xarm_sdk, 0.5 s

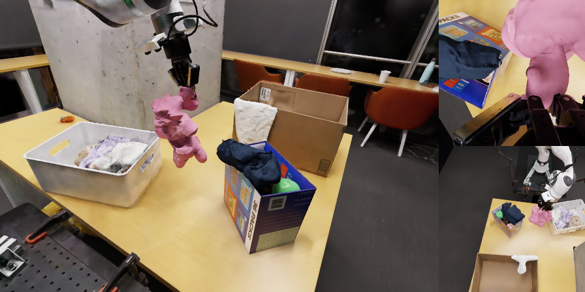R 730 0 387, 6 -29 -95, 28 92 -26, 15. Camera 186 -432 626, 74 43 -52, 53 -85 5
arm.set_servo_cartesian([730.0, 0.0, 387.4, -164.6, 8.2, 165.2])
arm.set_gripper_position(140)

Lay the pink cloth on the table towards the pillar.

arm.set_servo_cartesian([740.9, -0.6, 314.1, -165.0, 9.2, 165.5])
arm.set_gripper_position(0)
